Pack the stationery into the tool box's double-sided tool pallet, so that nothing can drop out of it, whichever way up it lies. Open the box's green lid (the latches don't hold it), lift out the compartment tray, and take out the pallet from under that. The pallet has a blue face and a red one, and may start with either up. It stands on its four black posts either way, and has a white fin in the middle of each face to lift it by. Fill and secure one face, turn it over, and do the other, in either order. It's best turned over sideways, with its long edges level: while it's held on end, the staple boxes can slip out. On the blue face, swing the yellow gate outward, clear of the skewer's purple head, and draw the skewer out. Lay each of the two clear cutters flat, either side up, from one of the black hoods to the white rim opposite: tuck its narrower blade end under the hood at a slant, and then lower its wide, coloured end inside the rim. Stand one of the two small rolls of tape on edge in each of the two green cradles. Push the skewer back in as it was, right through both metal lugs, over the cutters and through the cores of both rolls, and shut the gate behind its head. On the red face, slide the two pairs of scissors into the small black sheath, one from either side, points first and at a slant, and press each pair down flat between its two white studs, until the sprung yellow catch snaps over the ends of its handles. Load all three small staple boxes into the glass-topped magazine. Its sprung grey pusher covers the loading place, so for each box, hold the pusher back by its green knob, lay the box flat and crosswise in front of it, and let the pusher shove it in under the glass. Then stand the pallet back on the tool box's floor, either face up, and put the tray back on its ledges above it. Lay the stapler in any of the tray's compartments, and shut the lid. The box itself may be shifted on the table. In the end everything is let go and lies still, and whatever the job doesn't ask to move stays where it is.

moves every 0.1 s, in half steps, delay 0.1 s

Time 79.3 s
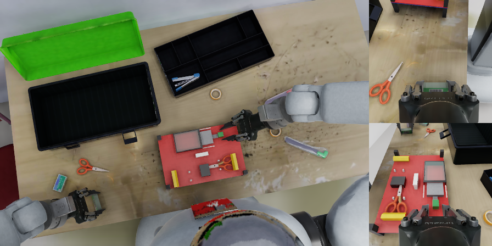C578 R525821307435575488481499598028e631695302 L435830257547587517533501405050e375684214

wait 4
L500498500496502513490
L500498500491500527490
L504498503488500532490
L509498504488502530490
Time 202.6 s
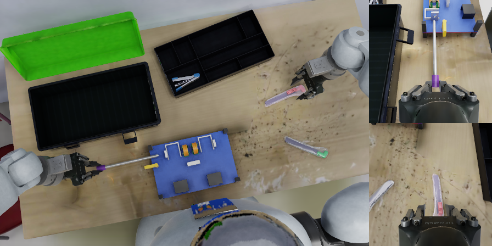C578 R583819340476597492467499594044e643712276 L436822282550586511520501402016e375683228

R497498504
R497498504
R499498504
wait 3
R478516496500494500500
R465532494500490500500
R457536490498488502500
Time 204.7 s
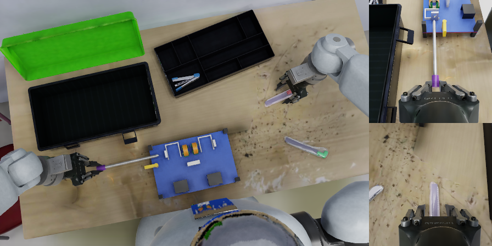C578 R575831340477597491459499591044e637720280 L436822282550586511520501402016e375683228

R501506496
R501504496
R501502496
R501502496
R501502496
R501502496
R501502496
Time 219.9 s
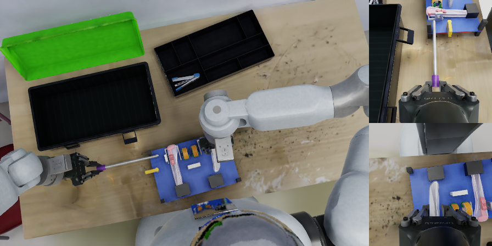C578 R520814292500599486401498484026e605718312 L436822282550586511520501402016e375683228

R490502508502488498490
R497500506
R501498504
R499498504
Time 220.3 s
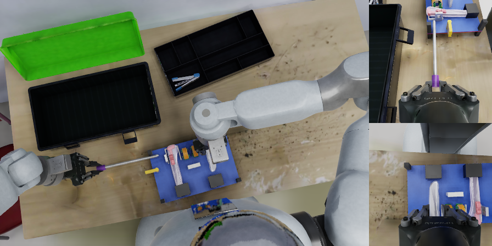C578 R518815292502599487403499476026e599715316 L436822282550586511520501402016e375683228

R499498504
R499498504
R499498504
R499498504
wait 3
R502518500
R502534498
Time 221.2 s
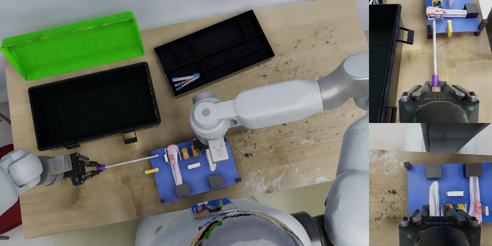C578 R517815293502599487403499476026e599714316 L436822282550586511520501402016e375683228

R507542493496500499490
R506536491e487498506
R505528495496502497490e484492509
R505522497
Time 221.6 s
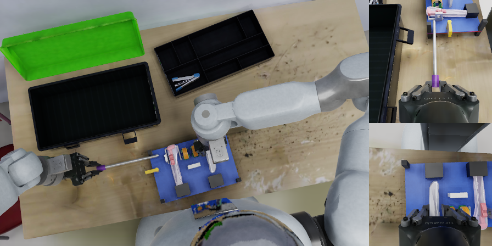C578 R518822292502599485403498476026e598716316 L436822282550586511520501402016e375683228

R504514489498500498490
R507508475496500499490
R508504467
R508504469496500499490e497496504
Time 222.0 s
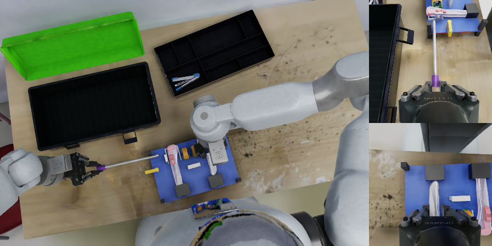C578 R519824291503599484403499477026e597716317 L436822282550586511520501402016e375683228

R507504475e493492507
R505500485
R504500487
R502500486498498500490
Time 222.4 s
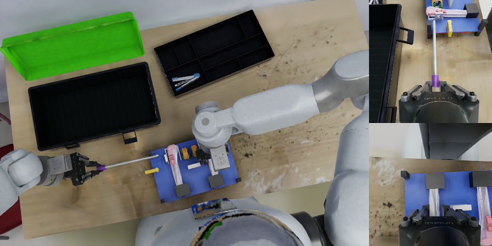C578 R520825286503598482403499477026e596715317 L436822282550586511520501402016e375683228

R504502487
R504502489
R502506490492500497490
R501510494487500496490e486494508
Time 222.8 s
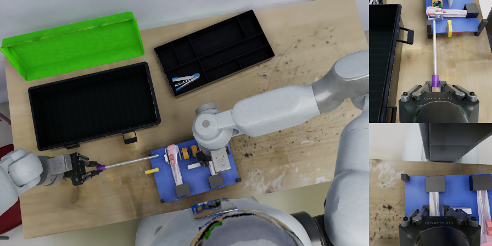C578 R520825284503598481403499476026e596715317 L436822282550586511520501402016e375683228

R500508500492500499490e489494506
R501502504
hold
hold
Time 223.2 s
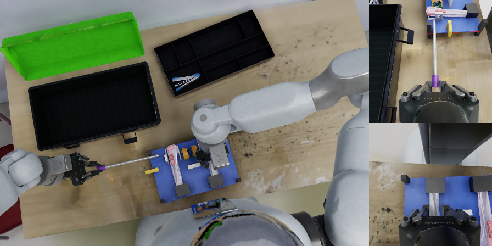C578 R520826283505597476403499476026e595714318 L436822282550586511520501402016e375683228

hold
R502500500500500500514
R502500500500500500510
R500500500500500500508
hold
R498462502
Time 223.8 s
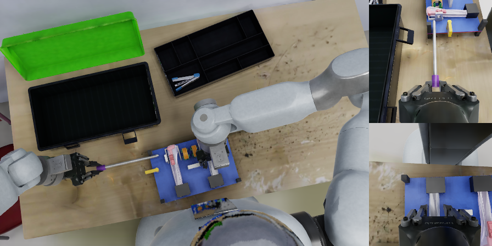C578 R521826283505597476403499476034e595714318 L436822282550586511520501402016e375683228

R495426503
R459434525
R432462541502498500500e440476528
R416484550500496500500e418482528
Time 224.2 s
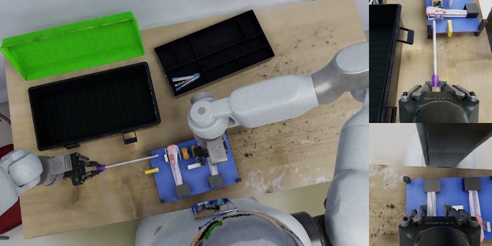C578 R517815285505597475403499476034e593710320 L436822282550586511520501402016e375683228

R415492556
R417498556502498500500
R415500554
R424504549
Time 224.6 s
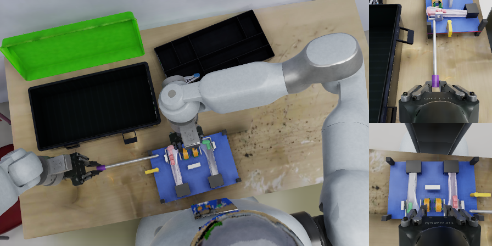C578 R502814294506597475404499473034e579708324 L436822282550586511520501402016e375683228

R433510545
R454510530
R469506517e463494502
R487504506e479492502
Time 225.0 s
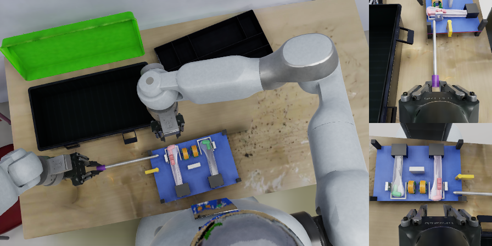C578 R489815303506597476404499473034e567709324 L436822282550586511520501402016e375683228

R495502505
hold
hold
hold
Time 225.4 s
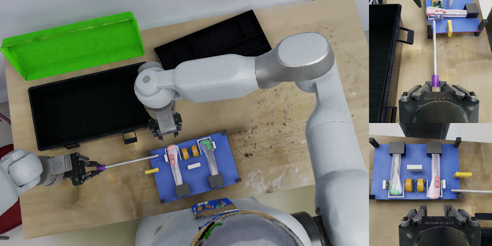C578 R488815303506597476404499473034e564708324 L436822282550586511520501402016e375683228

R500516498500498500478
R500530498500500500478
R503536496498500498484
R503534494498500498495
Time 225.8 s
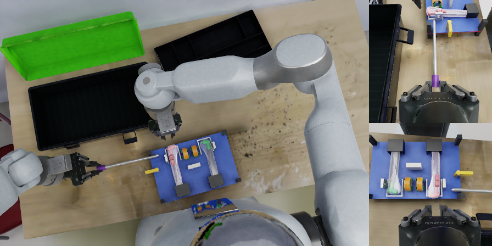C578 R487817304505597476404499473017e564709324 L436822282550586511520501402016e375683228

R501530496
R503528496
R504516491
R504506487
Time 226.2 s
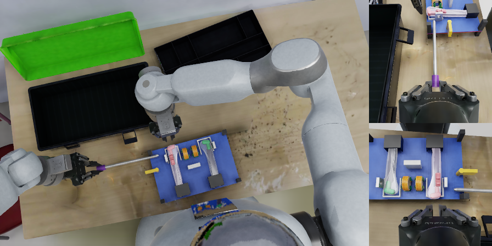C578 R488823303506597476404500473013e562712323 L436822282550586511520501402016e375683228

R503502482
R507504483e513514496
R507504483e513516494
R505502481
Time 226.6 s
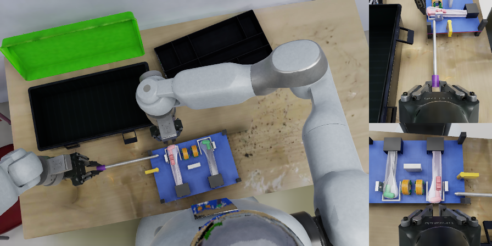C578 R489824301507597476404500473013e563713322 L436822282550586511520501402016e375683228

R500500488
R501500494
R499490504
R499480508
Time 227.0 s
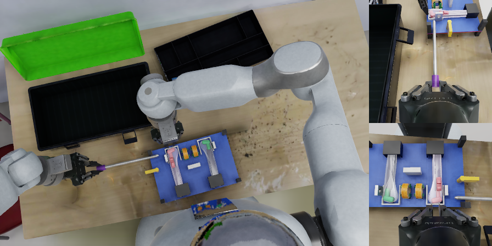C578 R489824299507597475404500473013e564714322 L436822282550586511520501402016e375683228

R496466509
R497460508
R495466505
R497476504
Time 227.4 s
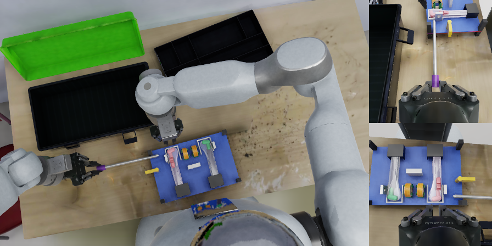C578 R489818300507597475404500473013e565711323 L436822282550586511520501402016e375683228

R500488502
R500496502
hold
hold
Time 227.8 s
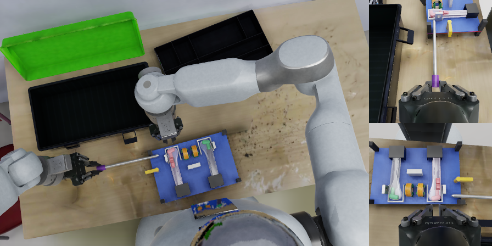C578 R489816300507597475404500473013e568710323 L436822282550586511520501402016e375683228

R528482501493522505500
R557466502486542510500
R586470509482556511500
R589478504479562515500
R595486501477564514500
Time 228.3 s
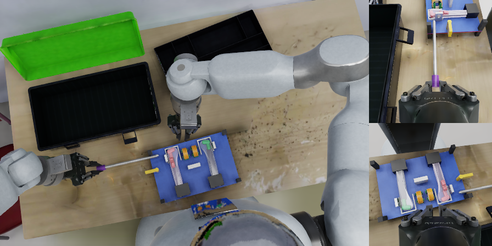C578 R498811301494594468400493498013e585709323 L436822282550586511520501402016e375683228

R598488497477564514500
R595486501477566514500 L503500496
R598486499477566512500 L504500491500498500490
R599488501477566512500e631486379 L504500489
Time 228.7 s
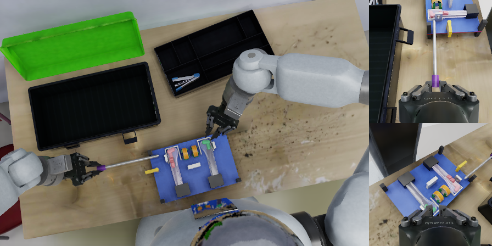C578 R518808302464585462415486551013e622706305 L436822281550586511520501402016e375683228

R599488501477564512500e614478374 L503502484500496500490
R599490501477566512500 L504502487
R597488501477566512500 L505502483498496500490
R590492498480556511500 L504500487
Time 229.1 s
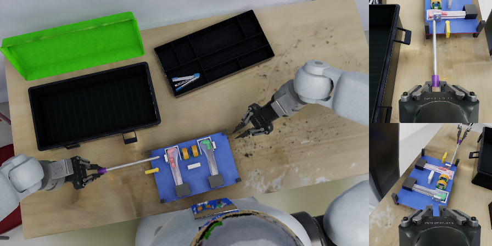C578 R534805303442576471444489582013e642702285 L437822279550586513522501402016e375683225

R581494500482548509500 L503500484500496500490
R557498498487534506500 L502502486
R543504496489524502500 L505502483
R517500495496512501500 L504500491
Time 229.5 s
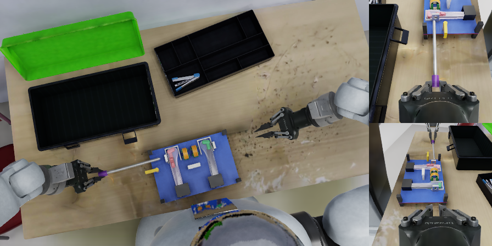C578 R549802304428568485478498597013e651692269 L437822277550586514524502403016e375683223

R509504496 L501500494
R501502496
R501502494
R501504494
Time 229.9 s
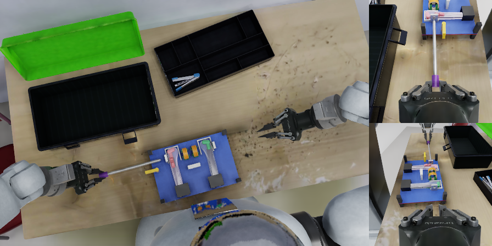C578 R550802304427568487481499598013e652690268 L438822276550586514524501403016e375683223

R501504496
R503504496
R503502496
R501502496
R501502494
R501502496
R501502496
R501502496
R501502496
R501502496
R501502496
R501502496
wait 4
L506502501
L512502502
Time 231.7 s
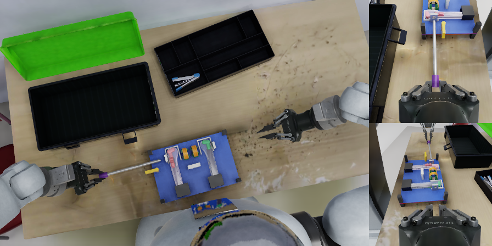C578 R550802303428568487481499598013e652690268 L438822276550586514524501403016e375683223

L518500503
L519500505
L519500505
L517498505
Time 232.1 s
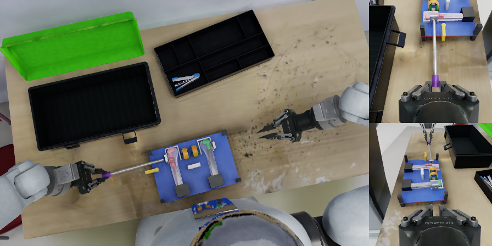C578 R550802303428568487481499598013e652690268 L440822276549586513524501403016e375683224

L513498506
L513498506
L513498506
L515498505
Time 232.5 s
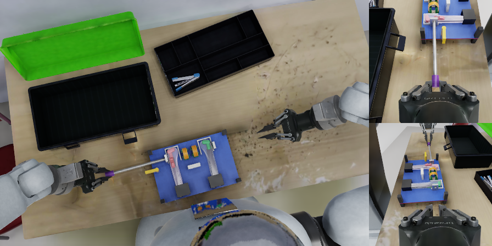C578 R550802303428568487481499598013e652690268 L443822277549586514524501403016e375684226

L511500504
L506500501
hold
hold
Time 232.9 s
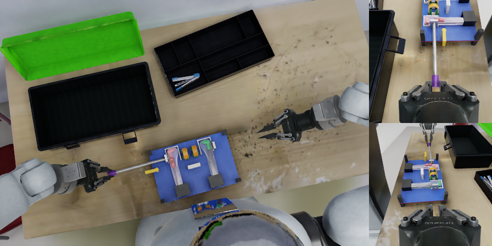C578 R550802303428568487481499598013e652690268 L444822278550586514524501403016e375684228

hold
L525498507
L546498514
L560498517
L558498516
L558498514
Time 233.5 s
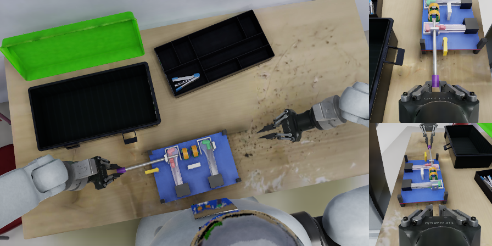C578 R550802303428568487481499598013e652690268 L451822280549586514525501403016e376685232

L558496516e507522528
L552496515e508524522
L546498514
L538498513
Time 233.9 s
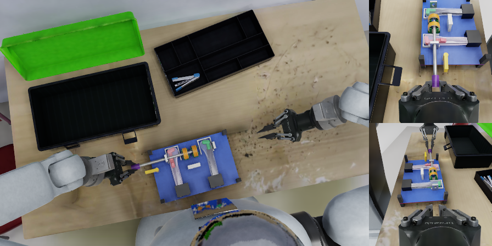C578 R550802303428568487481499598013e652690268 L462822282549586513524501403016e377689238

L521498506
L515498505
L517500507
L521498508
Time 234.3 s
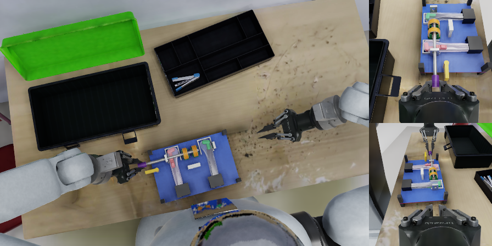C578 R550802303428568487481499598013e652690268 L467822284549586513524501403016e379691242

L515498507
L513498504
L509498506
L511498504
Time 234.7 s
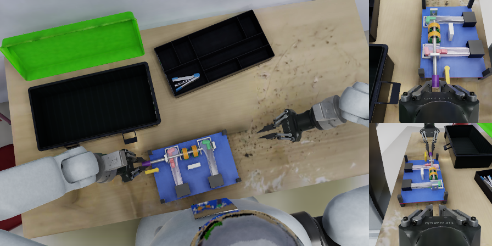C578 R550802303428568487481499598013e652690268 L470822285550586513524501403016e379692244

L511500506
L513498504
L507498505
L504498503
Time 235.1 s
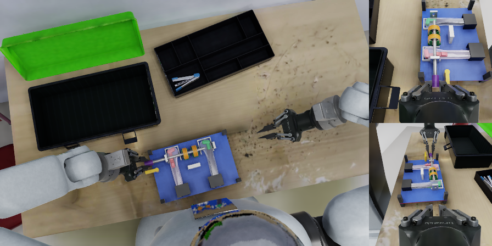C578 R550802303428568487481499598013e652690268 L472822285550586513524501403016e380693246

hold
hold
L502500502500498500514
L502500502500498500509
L502500502500500500507
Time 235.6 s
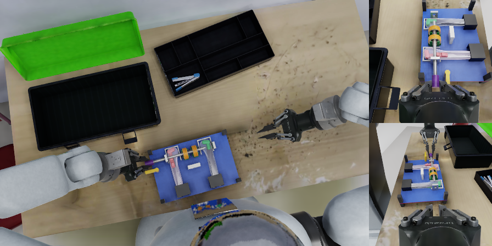C578 R550802303428568487481499598013e652690268 L472822285549586514525501403020e380693246

hold
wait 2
L486498498
L478498496
L480498496
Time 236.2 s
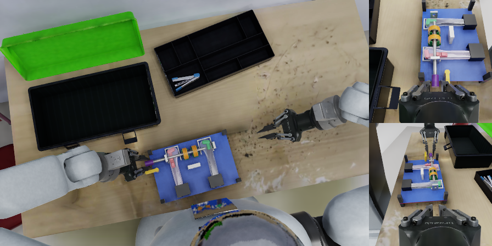C578 R550803303428568487481499598013e652690268 L471821285550586514525501403023e380692245

L485500495
L485498495
L485500495
L488498498
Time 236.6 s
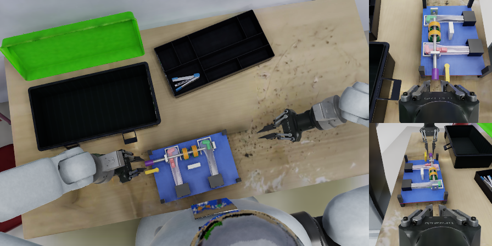C578 R550803303428568487481499598013e652690268 L468821284549586514525501403023e379691243

L489498496
L486498498
L489500496
L492500499
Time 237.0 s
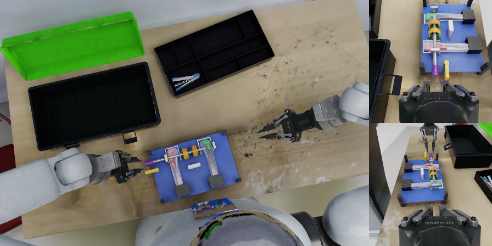C578 R550803303428568487481499598013e652690268 L466821284549586514525501403023e378690241

L496500499
hold
hold
hold
L502500498500500500476
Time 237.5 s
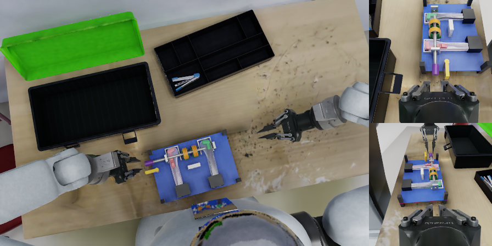C578 R550803303428568487481499598013e652690268 L465821284549586514525501403023e378690240

L506498499500500500476
L510498500500500500486
L512498500
L520498504
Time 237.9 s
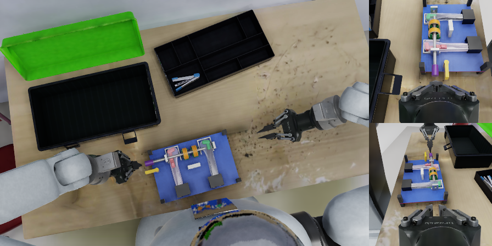C578 R550803303428568487481499598013e652690268 L466821283549586514525501403000e378690240

L525498507
L531498508
L529498507
L520498504
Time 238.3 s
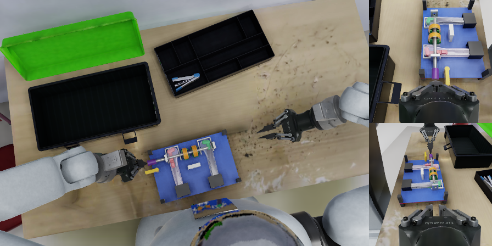C578 R550803303428568487481499598013e652690268 L470821285549586514525501403000e379691244

L516498503
L516500503
L518500503
L514500502
